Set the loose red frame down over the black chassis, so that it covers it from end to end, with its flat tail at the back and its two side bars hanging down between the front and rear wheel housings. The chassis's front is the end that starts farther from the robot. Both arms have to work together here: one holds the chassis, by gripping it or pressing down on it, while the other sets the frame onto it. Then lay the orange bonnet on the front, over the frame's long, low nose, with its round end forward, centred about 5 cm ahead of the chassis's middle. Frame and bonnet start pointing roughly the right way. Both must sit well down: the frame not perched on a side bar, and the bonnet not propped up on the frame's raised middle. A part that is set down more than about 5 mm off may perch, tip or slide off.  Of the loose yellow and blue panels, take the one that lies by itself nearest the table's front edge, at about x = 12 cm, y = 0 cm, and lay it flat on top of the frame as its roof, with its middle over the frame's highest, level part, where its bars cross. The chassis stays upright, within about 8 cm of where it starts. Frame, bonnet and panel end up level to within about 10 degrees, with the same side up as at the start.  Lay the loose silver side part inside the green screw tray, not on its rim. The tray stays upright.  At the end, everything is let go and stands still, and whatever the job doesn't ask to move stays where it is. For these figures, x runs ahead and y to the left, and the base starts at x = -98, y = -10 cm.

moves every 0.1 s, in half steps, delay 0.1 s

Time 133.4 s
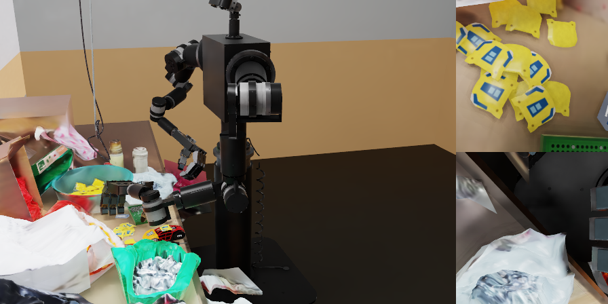C520 R451714772445582482470500595074e447637867 L413718664505597477406512531113e508666616 E500568

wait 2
L500502500
L500504500
L500506500
L500506500
L500506500
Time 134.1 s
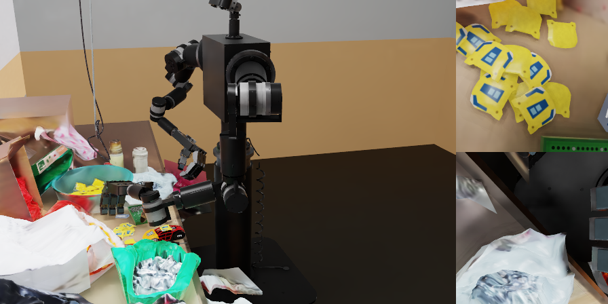C520 R451714772445582482470500595074e447637867 L413718664505597477406512531113e508666616 E500568

L500504500
L500504500
L500506500
L502506501
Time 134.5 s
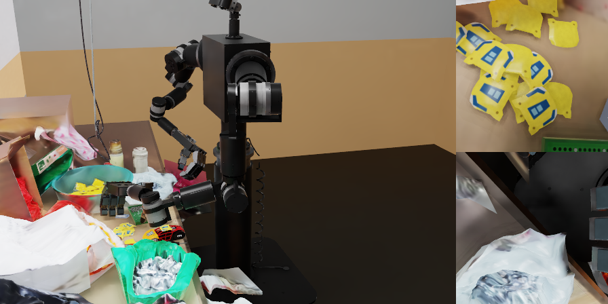C520 R451714772445582482470500595074e447637867 L413719664505597477406512531113e508666616 E500568

L500506500
L500506500
L501506503
hold
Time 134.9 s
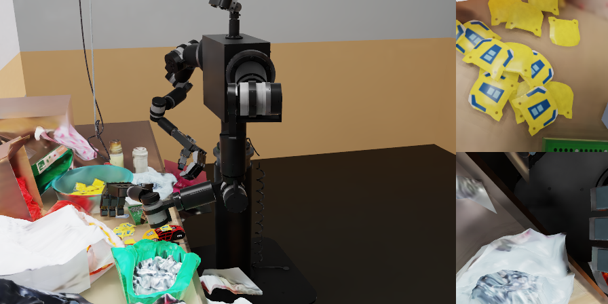C520 R451714772445582482470500595074e447637867 L413720664504597478406511531113e508666616 E500568

L500500500
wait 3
R496486482 L504504493
R493472464 L509506484
R485444425498500506500 L514502477
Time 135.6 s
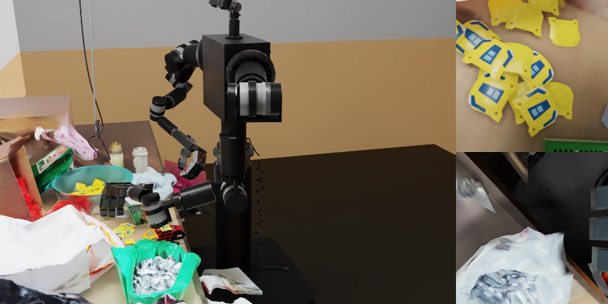C520 R451712769446582483471500596074e446640864 L413720663504597478405511531113e508666616 E500568

R479424396497500508500 L522502471
R475422376491496508500 L511482480500502500500
R474428372491494508500 L496460492
R474460365485486506505 L468464496498514499500
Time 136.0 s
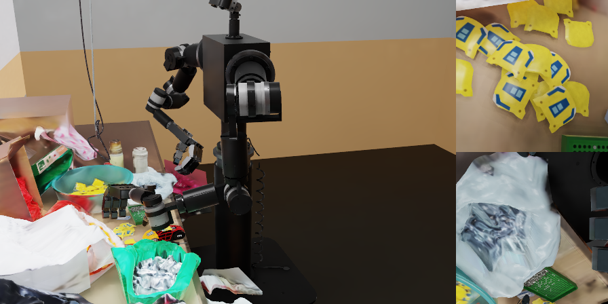C520 R447697746443580481469501595074e441653847 L415717659505597478406512531113e506666612 E500568

R474490361477478505505 L442474492494526498500
R476506362477476501505 L442478490494522498500
R479510360477474501505 L456480494498516499500
R481512361477474501500 L478490497500508500500
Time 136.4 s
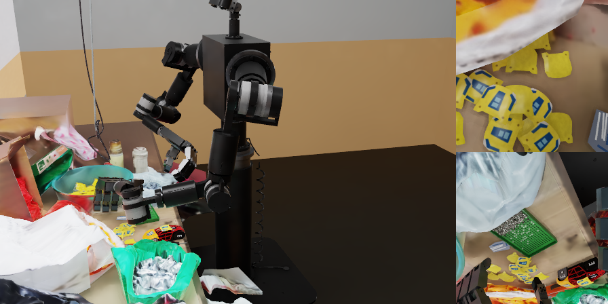C520 R442697717446573458453515587082e433663819 L405712658503597475412514545113e493663609 E500568

R480514361477474501505 L492496498
R485524390485480501506
R487532416490486499500
R491546442494494498500
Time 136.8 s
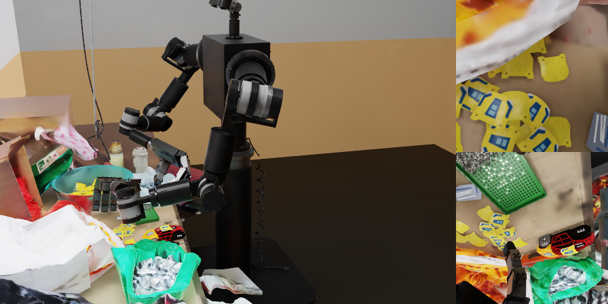C520 R438702694453566441441526576087e427664797 L404712657503597475412514545113e490662608 E500568

R495556458
R495546471e489492469
R496534480e489492477
R497518489
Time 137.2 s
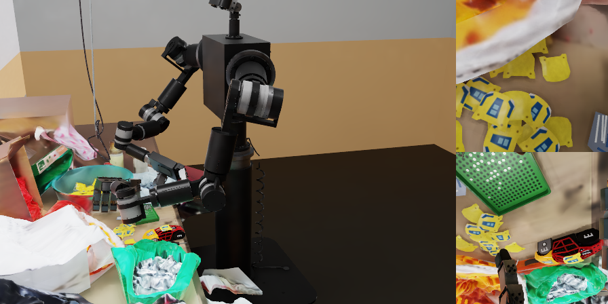C520 R437712687454566440440527576087e425662788 L404712657503597475412514545113e490662608 E500568

R501504496
hold
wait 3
R497510501 L496514501
R497520501500498500500 L492526499
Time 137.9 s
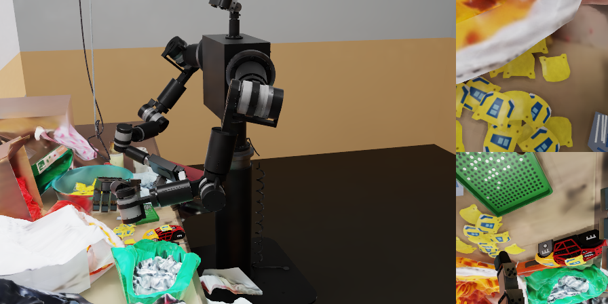C520 R437713686454566440440527575087e425662787 L404713657502597475412514545113e490661608 E500568

R497524501 L490528499
R498520499 L490524499
R500510500 L494512500
hold
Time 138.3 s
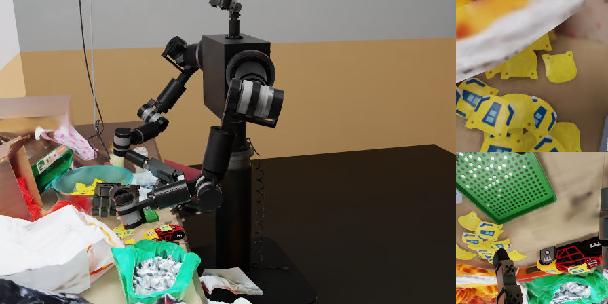C520 R437717686454566440440527575087e425662786 L403718657503597474412515546113e488660608 E500568

hold
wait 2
R500504500
R500506500
R500506500
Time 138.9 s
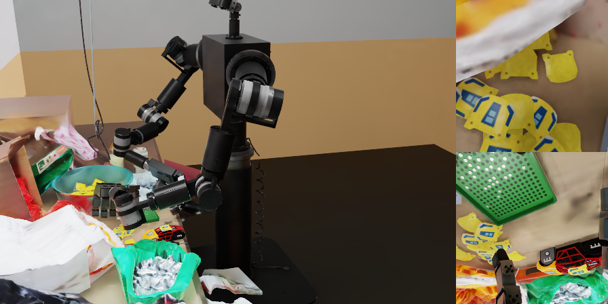C520 R437717686454566440440527575087e425662786 L403718657503597474412515546113e487660608 E500568

R500506500
R500504500
R499504502
R500504500
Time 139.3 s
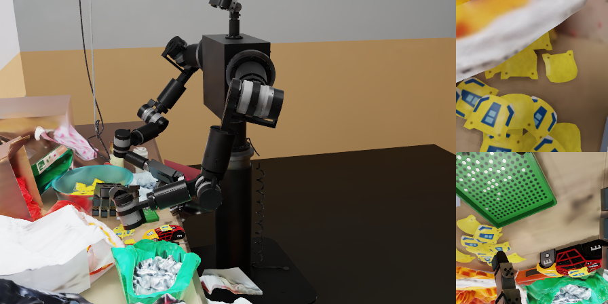C520 R437718686455566440440527575087e425661785 L403718657503597474412515546113e487660608 E500568

R500506500
R500506500
R500500500
R500500500
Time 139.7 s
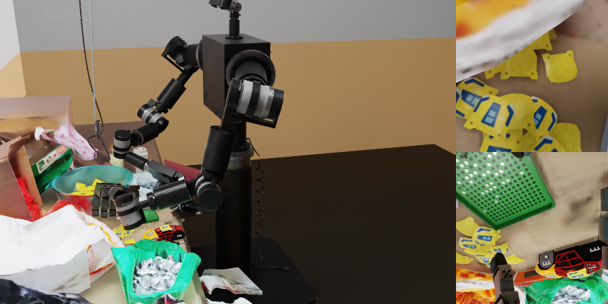C520 R437719687455566440439527575087e425661785 L403718657503597474412515546113e487660608 E500568

hold
hold
hold
L500504500
L500506500
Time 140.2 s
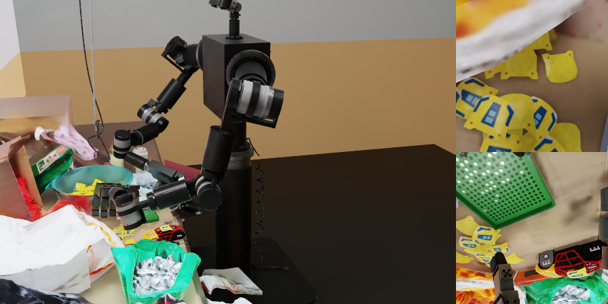C520 R437719686455566440439527575087e425661785 L403718657502597474412514546113e487660608 E500568

L500504500
L500504500
L500506500
L500504500
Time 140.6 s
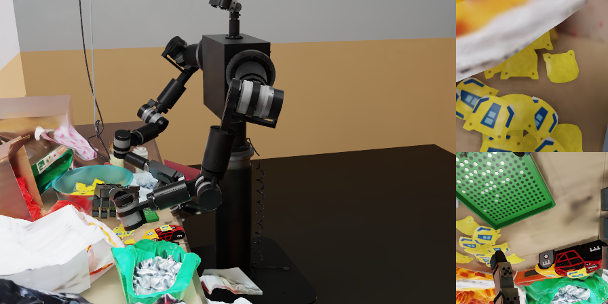C520 R437719686455566440439527575087e425661785 L403719657502597474412514546113e487660608 E500568

L500502500
L500504500
L500506500
L500506500
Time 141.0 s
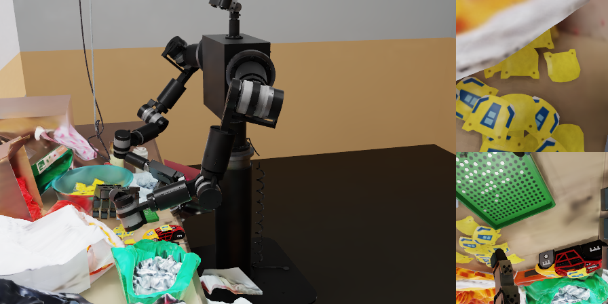C520 R437719686455566440439527575087e425661785 L403720657502597475412514546113e487660608 E500568

L500500500
L500500500
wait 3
R500502500 L506504500
L511506497
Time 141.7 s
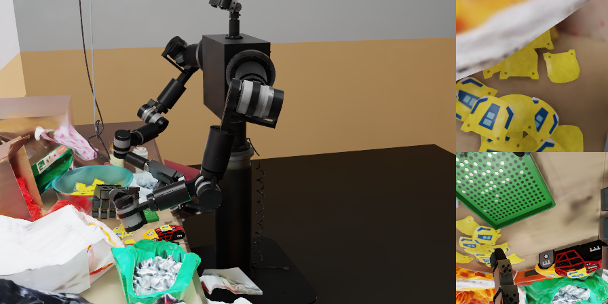C520 R437719686455566440440527575087e425661785 L402720657502597475412514546113e488661608 E500568

L520504498
L528502499
L528504499
L525504500
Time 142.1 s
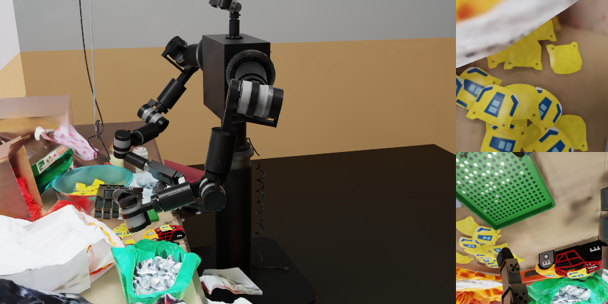C520 R437719686455566440440527575087e425661785 L406720657501597474412513546113e491662608 E500568

L515502501
L504500501
hold
hold
